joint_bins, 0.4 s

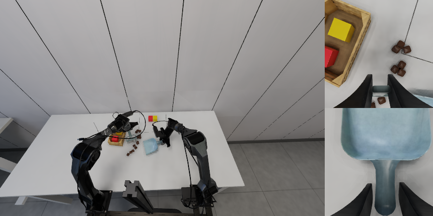R joints 23 126 -82 26 52 -102, 356 -77 42, -9 34 -93, 96 29 1, 33. L joints -23 108 -83 15 54 -51, 414 172 149, 33 8 -94, 33 -94 4, 18. Camera -119 -59 967, 67 -3 -74, -4 -100 0

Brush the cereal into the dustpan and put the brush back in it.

125 147 91 115 138 158 0 124 147 111 161 105 119 0
